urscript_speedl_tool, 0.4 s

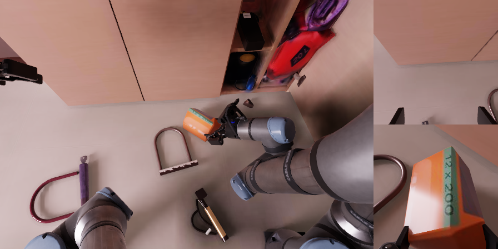R 93 709 367, -57 72 39, 56 0 83, 84. L -388 346 307, 3 88 47, 100 -3 0, 88. Camera 754, -1 88 48, 100 1 0

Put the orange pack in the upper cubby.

speedl(in_tool([0.021, -0.001, -0.023, 0.00, 0.00, 0.00]), a=5) # right
rq_move(125) # right
speedl(in_tool([0.000, 0.000, 0.000, 0.00, 0.00, 0.00]), a=5) # left
rq_move(0) # left
